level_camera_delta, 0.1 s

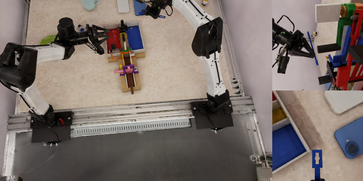R 51 804 658, -49 84 24, 35 -6 93, 7. L -145 768 507, 94 18 30, -12 97 -22, 37. Camera 912, 0 96 28, 100 0 0

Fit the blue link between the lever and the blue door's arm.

R474501460493468508493 L500500500500500500501
